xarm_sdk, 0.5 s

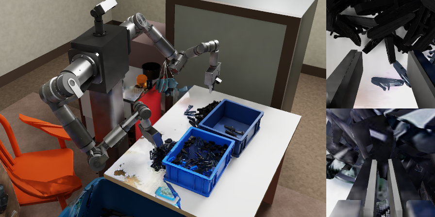R 330 -82 40, 27 13 -95, 79 -60 14, 6. L 507 395 183, 1 0 -100, -12 -99 0, 28. Camera 874 -1473 1332, -28 78 -56, 94 34 0
right.set_servo_cartesian([330.1, -82.2, 40.4, 171.7, -15.2, 54.9])
right.set_gripper_position(66)
left.set_servo_cartesian([506.7, 395.5, 183.0, -179.9, -0.5, -7.2])
left.set_gripper_position(300)

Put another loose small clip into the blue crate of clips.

right.set_servo_cartesian([313.8, -94.2, 75.4, 171.6, -15.2, 55.0])
right.set_gripper_position(0)
left.set_servo_cartesian([506.8, 395.4, 182.9, -179.9, -0.5, -7.2])
left.set_gripper_position(311)
